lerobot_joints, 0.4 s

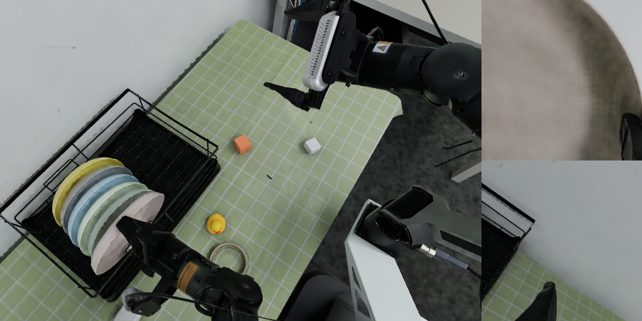R joints -23 51 -44 52 30 -93, 309 -338 416, 93 2 -37, 23 -81 53, 99. L joints -61 117 -65 -74 -65 -48, 390 -8 260, 99 -1 -16, 16 -7 98, 3. Camera 179 -13 773, 21 -35 -91, -84 -55 2
{"right_j1.pos": -23.3, "right_j2.pos": 51.2, "right_j3.pos": -44.2, "right_j4.pos": 52.1, "right_j5.pos": 29.6, "right_j6.pos": -92.8, "right_grip.pos": 99, "left_j1.pos": -60.6, "left_j2.pos": 116.8, "left_j3.pos": -64.8, "left_j4.pos": -74.4, "left_j5.pos": -64.8, "left_j6.pos": -48.4, "left_grip.pos": 3}

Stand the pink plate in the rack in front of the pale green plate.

{"right_j1.pos": -23.3, "right_j2.pos": 51.2, "right_j3.pos": -44.2, "right_j4.pos": 52.2, "right_j5.pos": 29.6, "right_j6.pos": -92.8, "right_grip.pos": 100, "left_j1.pos": -58.3, "left_j2.pos": 120.9, "left_j3.pos": -66.3, "left_j4.pos": -73.8, "left_j5.pos": -60.0, "left_j6.pos": -51.1, "left_grip.pos": 0}
